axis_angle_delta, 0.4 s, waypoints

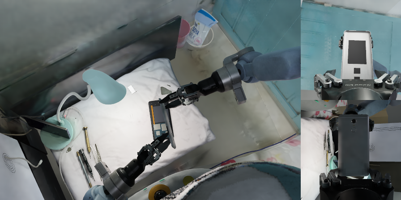R 363 -140 278, 13 97 -20, 4 19 98, 75. L 269 -111 271, 23 -96 17, 6 19 98, 94. Camera 112 40 1305, 26 -14 -95, -47 -88 0

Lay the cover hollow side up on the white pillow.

right position: 0.0 0.0 0.0; rotation: -0.77 0.61 -0.17 0.1; gripper: 5.5
left position: 0.3 -0.2 0.4; rotation: -0.44 -0.90 -0.04 0.7; gripper: 9.4
